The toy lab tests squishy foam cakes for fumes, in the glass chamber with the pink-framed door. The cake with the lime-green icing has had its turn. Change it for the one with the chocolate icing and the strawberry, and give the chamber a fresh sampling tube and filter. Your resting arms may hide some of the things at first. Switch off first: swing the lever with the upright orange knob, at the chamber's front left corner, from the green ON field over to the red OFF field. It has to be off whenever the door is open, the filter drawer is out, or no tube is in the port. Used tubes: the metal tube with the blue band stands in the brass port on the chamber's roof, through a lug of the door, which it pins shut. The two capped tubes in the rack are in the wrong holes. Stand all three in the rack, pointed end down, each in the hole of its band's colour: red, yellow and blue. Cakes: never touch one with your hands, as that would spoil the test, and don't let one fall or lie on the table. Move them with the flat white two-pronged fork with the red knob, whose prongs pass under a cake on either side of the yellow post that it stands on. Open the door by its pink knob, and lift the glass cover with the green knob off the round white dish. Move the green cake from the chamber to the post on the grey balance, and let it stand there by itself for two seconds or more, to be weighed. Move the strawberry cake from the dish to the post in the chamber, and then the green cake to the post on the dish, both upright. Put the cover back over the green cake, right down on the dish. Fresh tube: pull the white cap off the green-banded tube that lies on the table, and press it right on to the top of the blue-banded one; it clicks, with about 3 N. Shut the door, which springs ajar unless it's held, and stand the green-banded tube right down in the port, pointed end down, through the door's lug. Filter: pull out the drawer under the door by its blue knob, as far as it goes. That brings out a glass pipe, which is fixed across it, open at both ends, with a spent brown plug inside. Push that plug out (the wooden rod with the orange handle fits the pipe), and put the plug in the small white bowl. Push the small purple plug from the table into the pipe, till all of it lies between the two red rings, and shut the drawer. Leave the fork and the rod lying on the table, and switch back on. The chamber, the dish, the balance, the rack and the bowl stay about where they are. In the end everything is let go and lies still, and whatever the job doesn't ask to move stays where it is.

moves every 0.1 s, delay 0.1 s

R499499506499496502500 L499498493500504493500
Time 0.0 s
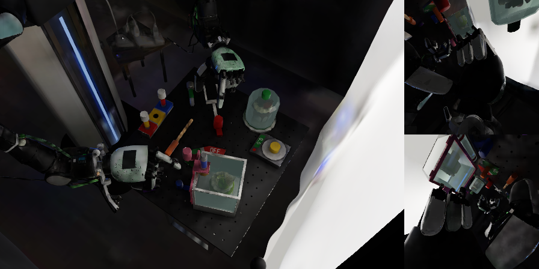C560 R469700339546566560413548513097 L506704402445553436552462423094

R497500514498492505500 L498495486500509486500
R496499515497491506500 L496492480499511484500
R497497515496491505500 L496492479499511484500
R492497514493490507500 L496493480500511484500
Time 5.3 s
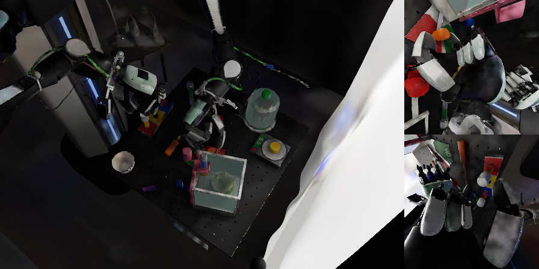C560 R455697386502596527400500508048 L506715362526586456414500450034

L509501503
L505501502
L503501502
L503501502
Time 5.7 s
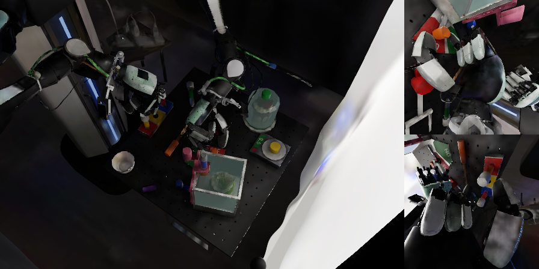C560 R455697386502596527400500508048 L508715363526586457414500449034

L503501502
L504501502
L503501502
L503501501
L503501501
L503501501
L502500501
L502500501
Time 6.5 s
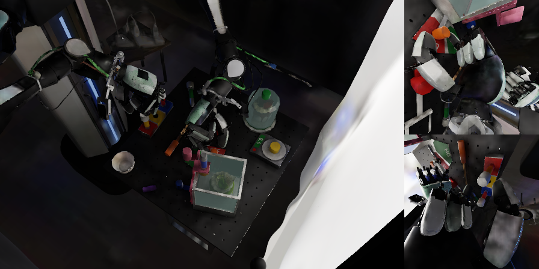C560 R455697386502596527400500508048 L508715363525586457414499449034

L502500501
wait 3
R500512498 L499485503500499500510
R501525497 L497471505501499500510
R499523496 L499472504499500500506
R498513498499500502460 L499475502500496505505
R500503500499500500460 L497481504504491511505
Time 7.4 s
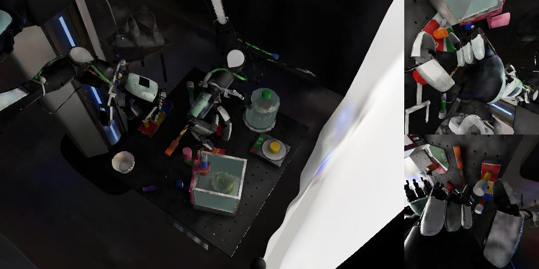C560 R455703384502596526400499509043 L510709365527588460417500445036

R501500500500500500466 L496481504504490513505
R501500501500500500482 L497480503503489513500
R501500500500500500482 L498482504504489512500
R500500500500500500482 L498482504504489512500
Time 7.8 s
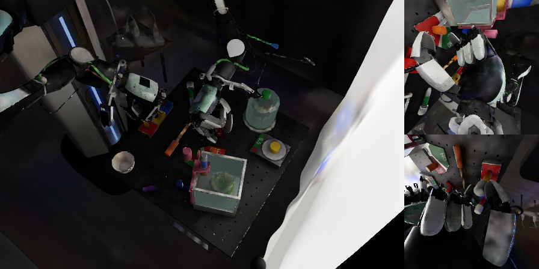C560 R455703385502597526400500509024 L512703369517594472429492430036

L498481503504490512500
L498482504504490512500
L499482503504489512500
L498482503504489512500
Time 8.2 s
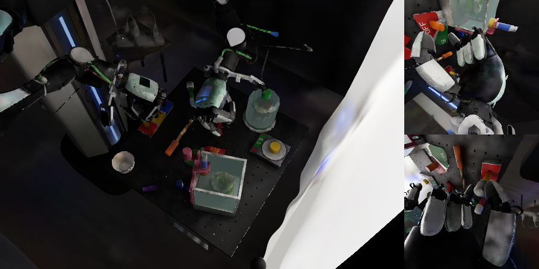C560 R455703385502597526400500509024 L513698372504598482445487417036

L498482503504490511500
L498482503504490511500
L499482503504490511500
L500482503504490511500
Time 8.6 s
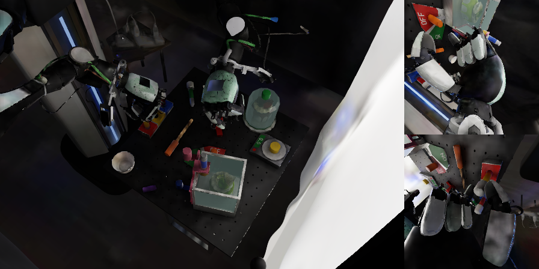C560 R455703385502597526400500509024 L515692375488599489465486408036

L500482503504490511500
L500483503504490511500
L500483503505490511500
L500483503505490510500
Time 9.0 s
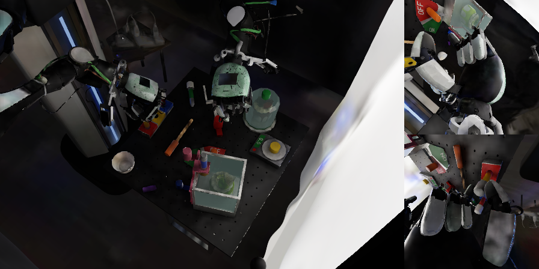C560 R455703385502597526400500509024 L517687378472596493485489402036

L500484503504491509500
L499487502504493508500
L498490502503495507500
L497493499502499503500
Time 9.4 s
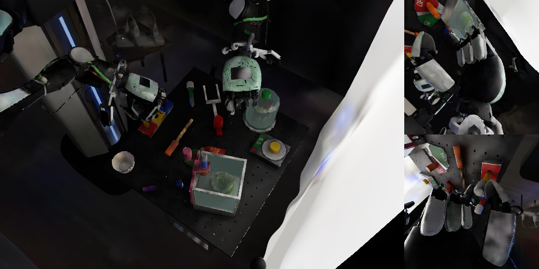C560 R455703385502597526400500509024 L519682380460591494502494400036

L495494499502499503500
L495493500503498505500
L495492500503497506500
L496492500503497506500
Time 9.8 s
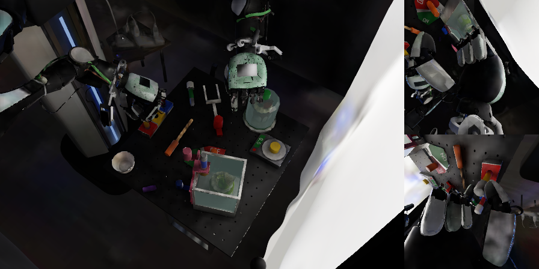C560 R455703385502597526400500509024 L520680382455589493509497400036

L495494499502499503500
L493497497
L492498496
L492499496501503501500
